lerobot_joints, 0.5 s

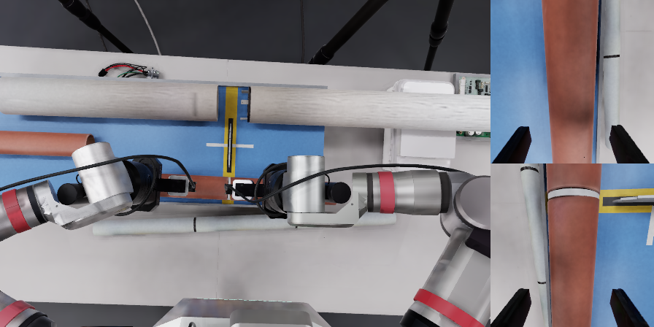R joints -87 -54 88 -121 106 -63 91, 235 -65 212, -9 15 -98, 100 1 -9, 77. L joints -58 78 -65 -126 -107 -64 -62, 237 214 209, -8 -15 -98, -100 0 8, 77. Camera 309 23 1095, -1 -2 -100, 5 -100 2
{"right_j1.pos": -86.9, "right_j2.pos": -54.4, "right_j3.pos": 87.8, "right_j4.pos": -121.4, "right_j5.pos": 106.2, "right_j6.pos": -62.5, "right_j7.pos": 90.8, "right_grip.pos": 90, "left_j1.pos": -57.8, "left_j2.pos": 78.3, "left_j3.pos": -64.5, "left_j4.pos": -126.1, "left_j5.pos": -106.5, "left_j6.pos": -64.2, "left_j7.pos": -62.3, "left_grip.pos": 90}

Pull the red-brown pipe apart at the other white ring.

{"right_j1.pos": -85.2, "right_j2.pos": -52.5, "right_j3.pos": 89.0, "right_j4.pos": -119.5, "right_j5.pos": 108.8, "right_j6.pos": -61.4, "right_j7.pos": 92.2, "right_grip.pos": 91, "left_j1.pos": -56.6, "left_j2.pos": 76.0, "left_j3.pos": -65.8, "left_j4.pos": -124.0, "left_j5.pos": -109.0, "left_j6.pos": -63.1, "left_j7.pos": -62.2, "left_grip.pos": 91}
